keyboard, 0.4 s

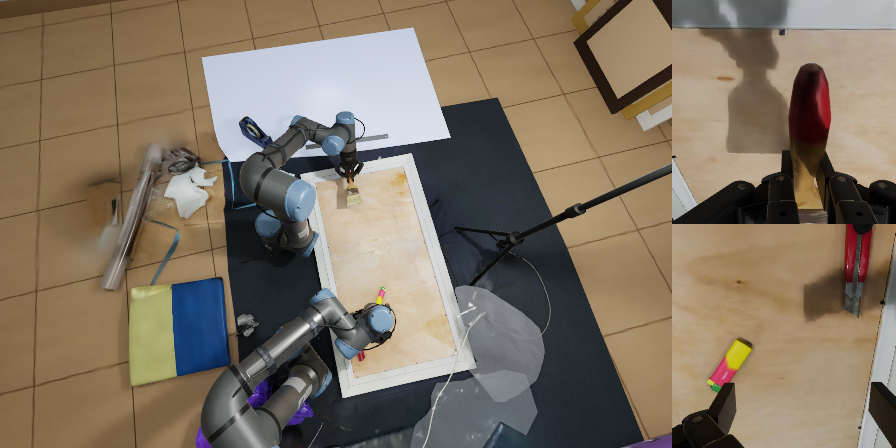R 129 1281 22, -2 99 10, -97 0 -24, 88. L 66 1319 605, 10 89 -45, 98 0 22, 18. Camera 1435, 0 96 28, 100 0 0

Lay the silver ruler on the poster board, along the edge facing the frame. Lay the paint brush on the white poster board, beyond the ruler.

R> a22 f29 s97 k1 L> a59 r1 w89 x18
